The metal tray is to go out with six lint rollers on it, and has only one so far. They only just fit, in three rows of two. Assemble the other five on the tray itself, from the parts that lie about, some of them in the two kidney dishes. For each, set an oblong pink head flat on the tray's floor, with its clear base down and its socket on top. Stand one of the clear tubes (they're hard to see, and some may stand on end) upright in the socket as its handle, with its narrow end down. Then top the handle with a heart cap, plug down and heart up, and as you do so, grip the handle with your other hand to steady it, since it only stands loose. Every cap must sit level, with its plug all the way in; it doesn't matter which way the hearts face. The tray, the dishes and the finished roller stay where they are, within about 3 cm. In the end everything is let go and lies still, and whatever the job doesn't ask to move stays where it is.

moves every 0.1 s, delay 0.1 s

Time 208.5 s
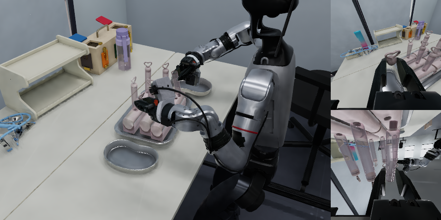C536 R506648498441518421578489439020e573622541 L480633442431517570572517567021e541653405

L540536552496523493490
L545533548498522494490
L546530544499521495490
L543523536500518496490
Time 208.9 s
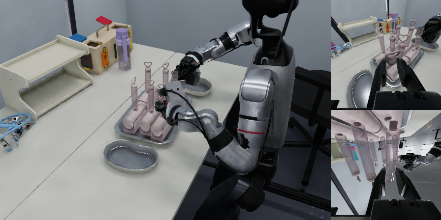C536 R506648498441518422578489438020e573622541 L495647460458527587591508541021e547656406

L538517529500515497490
Re497494500 L534512523500512497490
Re496494500 L533510521501511497490
R501502501 L525506515501508498490
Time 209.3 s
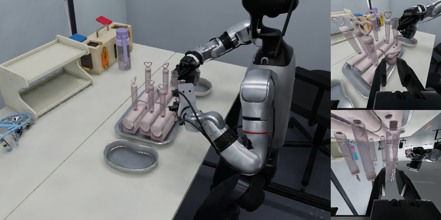C536 R505647498441518421578489439020e573621541 L510655471479529593598500522021e552657407

R501503501 L518503510501506499490
L508499503
L502497500
L498496498501498503490
